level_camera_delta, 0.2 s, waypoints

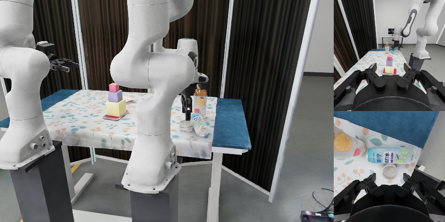R 85 444 1075, 1 100 0, 10 0 -100, 85. L -468 273 1285, 95 23 -19, -19 0 -98, 85. Camera 519, 0 37 93, 100 0 0

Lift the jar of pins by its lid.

R500511500500500500500 L500500500500500500500
